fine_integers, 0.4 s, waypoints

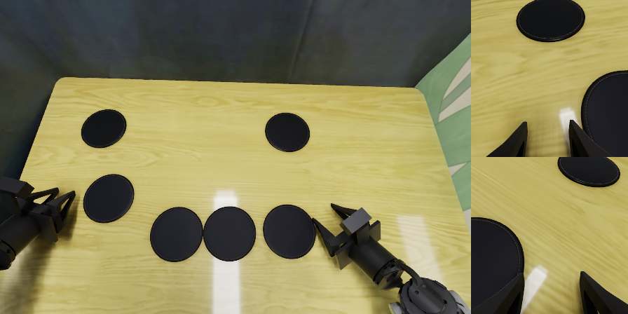R 365 -300 16, 74 43 -53, 56 -82 12, 49. L 408 277 26, 80 -14 -58, -22 -97 -7, 37. Camera 274 -106 547, 40 0 -92, 0 -100 0
36506,-29963,1619,-24510,-8433,-14168,4875,40814,27690,2595,27373,-3585,14170,3698

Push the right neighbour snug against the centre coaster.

35794,-28028,1237,-24481,-8653,-13729,4999,40810,27668,2595,27280,-3558,14184,3772
